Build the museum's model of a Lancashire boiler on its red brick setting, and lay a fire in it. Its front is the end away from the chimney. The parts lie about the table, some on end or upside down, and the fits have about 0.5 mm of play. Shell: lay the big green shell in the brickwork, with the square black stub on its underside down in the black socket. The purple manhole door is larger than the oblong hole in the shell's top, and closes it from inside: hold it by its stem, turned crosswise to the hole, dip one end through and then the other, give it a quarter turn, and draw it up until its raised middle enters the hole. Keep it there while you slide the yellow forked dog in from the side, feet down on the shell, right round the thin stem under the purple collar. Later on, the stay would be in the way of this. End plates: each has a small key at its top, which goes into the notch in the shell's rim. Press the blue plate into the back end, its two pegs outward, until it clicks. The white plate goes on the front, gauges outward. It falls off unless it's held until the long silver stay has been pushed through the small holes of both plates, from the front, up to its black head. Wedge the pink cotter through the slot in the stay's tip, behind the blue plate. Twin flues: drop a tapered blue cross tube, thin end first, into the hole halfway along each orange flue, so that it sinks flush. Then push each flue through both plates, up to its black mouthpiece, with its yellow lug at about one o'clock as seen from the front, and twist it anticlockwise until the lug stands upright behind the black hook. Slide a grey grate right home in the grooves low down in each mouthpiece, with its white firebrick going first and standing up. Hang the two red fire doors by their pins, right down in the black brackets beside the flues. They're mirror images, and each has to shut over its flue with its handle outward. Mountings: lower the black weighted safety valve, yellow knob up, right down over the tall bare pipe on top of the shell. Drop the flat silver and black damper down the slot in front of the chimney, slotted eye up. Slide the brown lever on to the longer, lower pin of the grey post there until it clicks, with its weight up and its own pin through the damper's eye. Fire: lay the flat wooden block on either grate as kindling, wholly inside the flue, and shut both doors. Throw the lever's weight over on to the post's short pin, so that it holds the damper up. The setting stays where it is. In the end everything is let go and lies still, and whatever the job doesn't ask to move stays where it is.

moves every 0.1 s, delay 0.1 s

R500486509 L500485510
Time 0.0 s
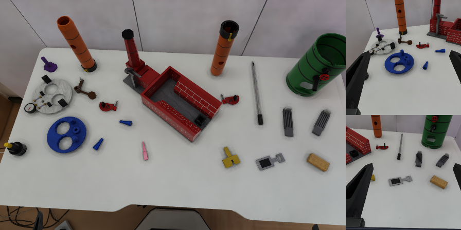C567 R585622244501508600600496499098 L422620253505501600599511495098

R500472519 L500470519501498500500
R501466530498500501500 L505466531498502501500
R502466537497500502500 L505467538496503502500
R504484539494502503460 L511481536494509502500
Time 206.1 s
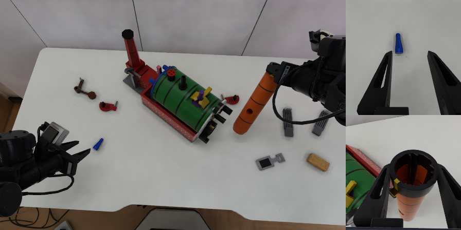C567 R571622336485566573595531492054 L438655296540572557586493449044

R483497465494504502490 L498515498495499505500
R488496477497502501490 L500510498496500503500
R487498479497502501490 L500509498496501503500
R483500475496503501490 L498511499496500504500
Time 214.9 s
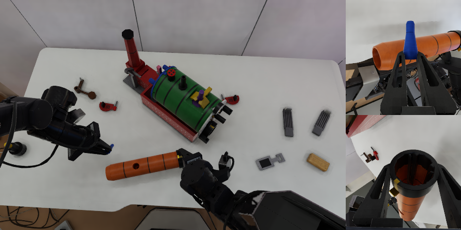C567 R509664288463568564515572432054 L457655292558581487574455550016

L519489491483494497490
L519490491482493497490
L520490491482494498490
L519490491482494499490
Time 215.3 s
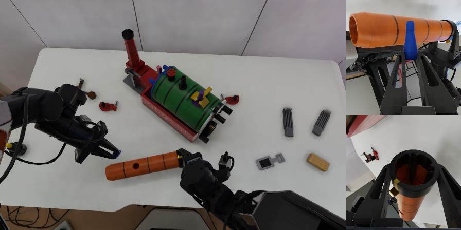C567 R509664288463568564515572432054 L464651288563573474566467568016

L519489491483495499490
L517491491485495500490
L512494494490497500490
L510496495491498500490
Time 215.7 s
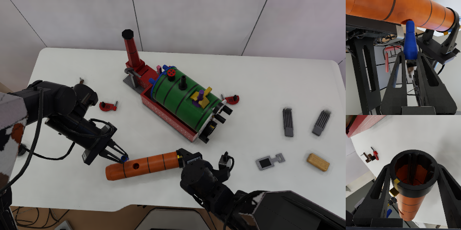C567 R509664288463568564515572432054 L471647284566566464560484579016

L510497496490497500490
L510498495491498500490
L508498496493499501490
L505498498496499500490
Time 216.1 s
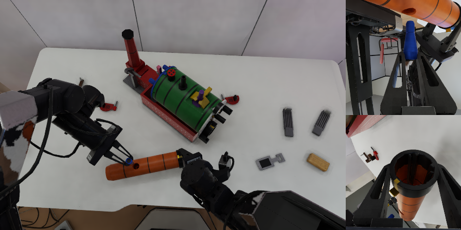C567 R509664288463568564515572432054 L474646282567562459557494582016

L503502499
L502505499498500500490
L502507498
L502507498498499501490
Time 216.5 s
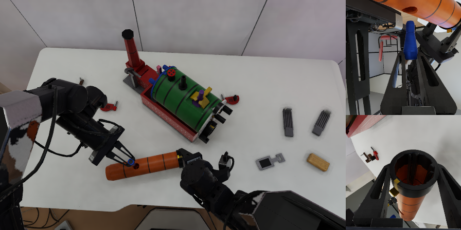C567 R509664288463568564515572432054 L475646282567561456556497583016

L502503499
hold
hold
hold
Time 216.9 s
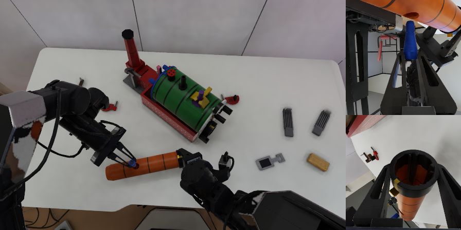C567 R509664288463568564515572432054 L476648281566561456556499583016

hold
L500504500500500499490
L500509500
L499511500500500499490
L499511500
L499509500
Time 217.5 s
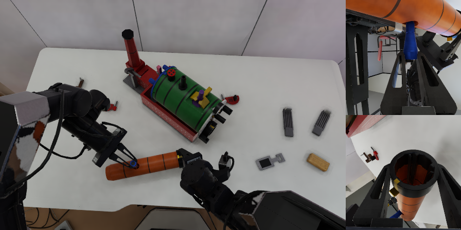C567 R509664288463568564515572432054 L476651281567560456556498583016

L499507500
L500506500
L500507500
L500508500
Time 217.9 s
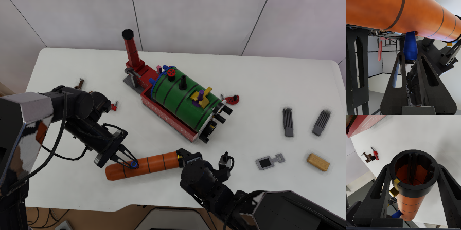C567 R509664288463568564515572432054 L476653281567560456556498583016

L499505500
L499502500
L500501500500500500514
L500501500500500500514
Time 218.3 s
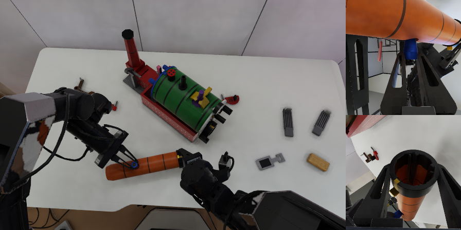C567 R509664288463568564515572432054 L476655281567560456556498583016

L499501500500500500511
hold
hold
hold
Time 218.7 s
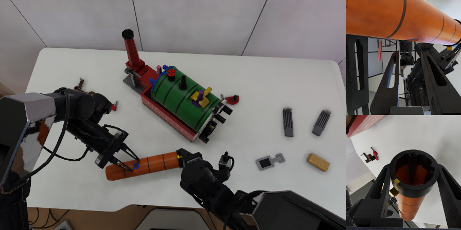C567 R509664288463568564515572432054 L476655281567560456556498583028

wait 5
R513495501498501499490 L491491506504500498500
R527491501496503497490 L482481512508501497500
R537488500495505495490 L483481513511500496540
R539490498494506494490 L489484510514500495540
R535491497495505495490 L493488505512501495540
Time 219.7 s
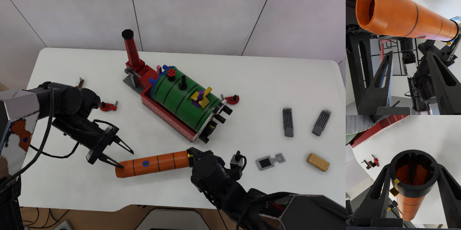C567 R518661288469573561514567427054 L471650285569561462557486581052

R536492496495505495490 L495490504511501496536
R538493494495505494490 L495491505512500496524
R539493492494505494490 L495490504513501495510
R527496494496503496490 L496492502509500497500
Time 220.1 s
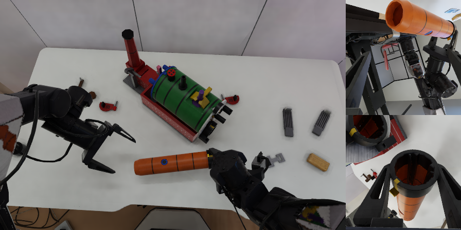C567 R532657286478579558513561422054 L469647286573562470557469576096

R527496494496504496490 L496493502508500498500
R533497491495505494490 L496492503510501497500
R539495490494506493490 L495491504512501496500
R527497493496504495490 L497493503509500497500
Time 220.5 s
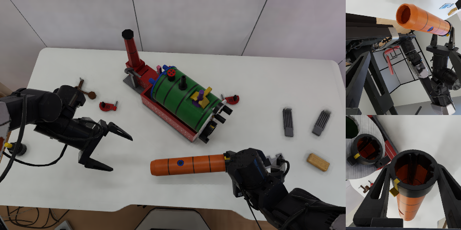C567 R543655283487583554512555417054 L468645287575562477557457570097

R527497493496505495490 L497493502509500498500
R533498490495506494490 L496492502511501498500
R539496488494508494490 L495491503512502497500
R527497492496505496490 L497493503508501498500
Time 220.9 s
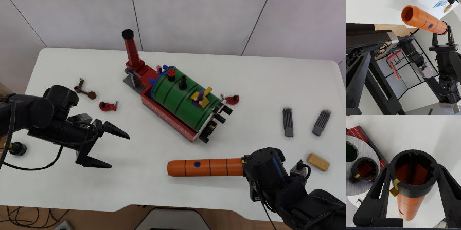C567 R555654279497587549509549413054 L467643288577562484557446562097

R527499492495507497490 L497494503509500498500
R533500490494510497490 L496492503512501497500
R538499489493511496490 L495490502513501497500
R538500491493514499490 L495489504516502497500
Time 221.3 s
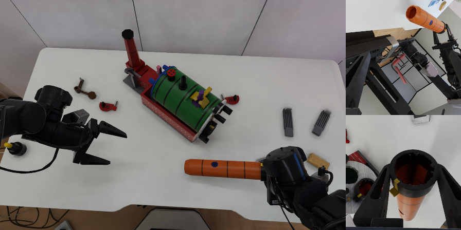C567 R566653276506590543501543410054 L466641289579560491555435553097

R539502492493518502490 L494488504519502497500
R525502496496512502490 L496492503512501498500
R515503498498509502490 L496492502512501499500
R510504498499508504490 L495490503517502498500
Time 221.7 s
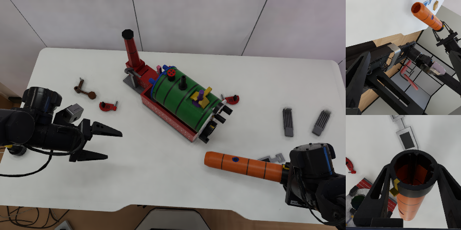C567 R578653274512593536485537408054 L464638291581558500554425538097

R513505498499509504490 L493487503520502498500
R514505498498510504490 L493487504520502499500
R512506499498510504490 L494488504519502499500
R510507500499509505490 L494488503520502499500
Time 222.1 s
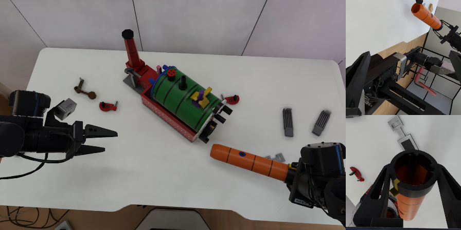C567 R582654274510593535473536411054 L463634292583555511553417516097

R508508500500509505490 L494488503520503499500
R509508499499509505490 L494488503520503500500
R507509500500508506490 L494489504520502501500
R506509502501508506490 L494488503520502501500
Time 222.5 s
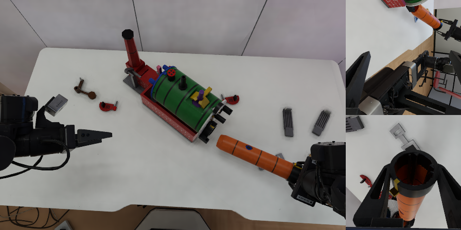C567 R586656275508593535458535416054 L461630294584549523552416486097

R504509502501508506490 L494488502519502501500
R504510501500508506490 L494489503519502501500
R503510502501507507490 L494489503520502501500
R502510502502507507490 L494489503520502502500
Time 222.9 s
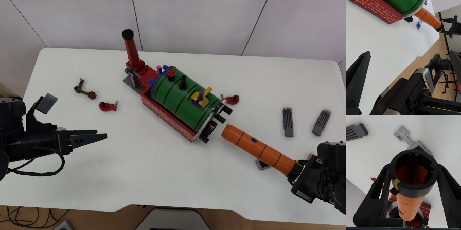C567 R587657277504592538447534422054 L459626296585543531552422464097

R501510502502506507490 L494489503520502503500
R501511502502506507490 L494488503520502503500
R501508500500504504490 L494489503519501503500
R501505498 L494489503519501503500
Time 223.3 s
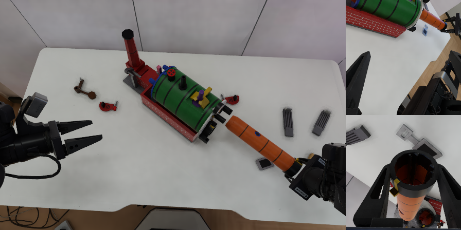C567 R588660279499590543437533429054 L457622297585534540552440440097

R500503497 L495489502519502503500
R500503497 L494489502519502503500
R500503497 L494489502519501504500
R500503497 L494490503519501505500
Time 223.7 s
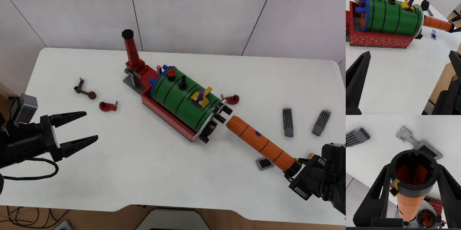C567 R588661279499591542437532430054 L455618299585526545552461424097

R500502498 L495490503518501504500
R500501498 L495492503515500503500
L496494502512500503500
L496495501511501503500
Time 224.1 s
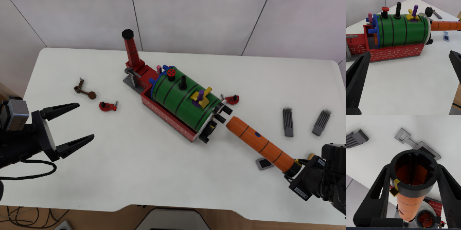C567 R588661279498591542436531429054 L453614300585519549552481417097

L496494502512501504500
L495495502512500504500
L497497501507500502500
hold
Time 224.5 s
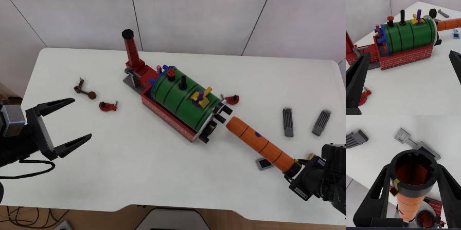C567 R588661279498591541436531429054 L452612300585514551552500414097

hold
hold
R497500502499499499490
R494499505498498498490
R492499509
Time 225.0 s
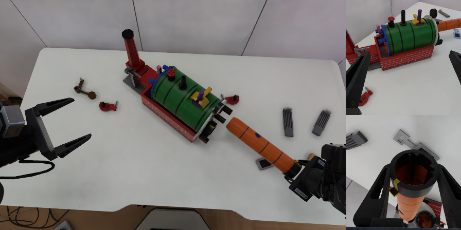C567 R588662278499591540436530429054 L452612300585514551552500414097

R490499510
R490500509
R491500508
R492499508
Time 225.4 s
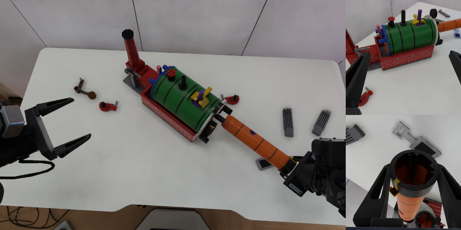C567 R585662281499592539437530428054 L452612300585514551552500415097

R495499505
R495499505
R495499506
R493499507
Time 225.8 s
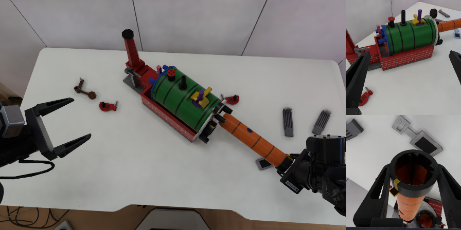C567 R583662282499592539437530428054 L452612300585514551552500415097

R494499506
R496499504
R498499503
R499500502
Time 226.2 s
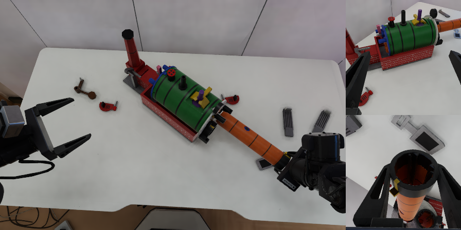C567 R581662284499592539438530428054 L452612300585514551552500415097

R499500502
R499499502
R499499502
R499499502
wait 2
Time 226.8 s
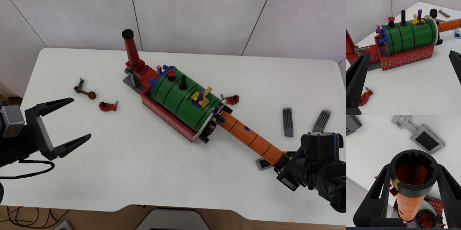C567 R581662284499592539438530428054 L452612300585514551552500415097

hold
R499499503
R497499504
R495500504
R494501503
R495501502
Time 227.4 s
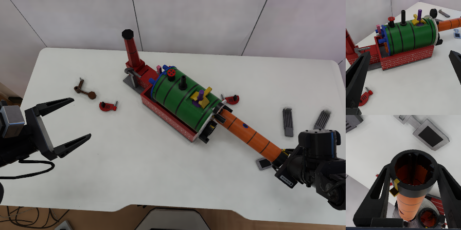C567 R580661286499592540438531428054 L452612300585514551552500415097

R495500502
R495500503
R494501504
R496501502
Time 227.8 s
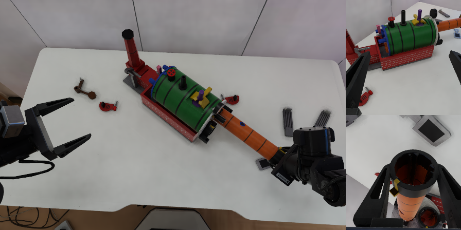C567 R578661287499592540438531428054 L452612300585514551552500415097

R496501502
R496500503
R495500504
R494500504
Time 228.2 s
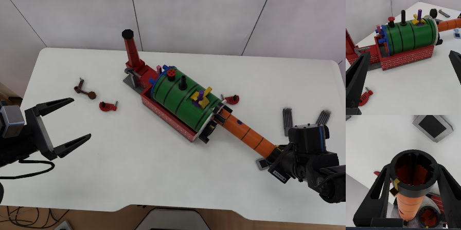C567 R576661289499592540438531428054 L452612300585514551552500415097

R494501504
R494501504
R494500504
R494500504
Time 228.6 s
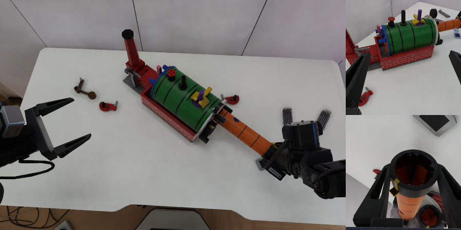C567 R574661291499592540438531428054 L452612300585514551552500415097

R495500504
R495501504
R495500504
R494500504
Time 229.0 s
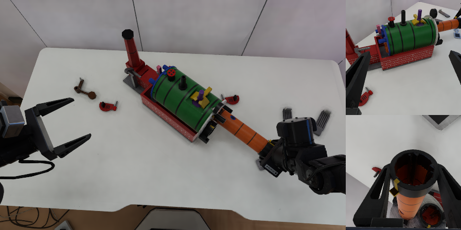C567 R572661293499592540438531428054 L452612300585514551552500415097

R495500504
R494501504
R495501503
R495500503
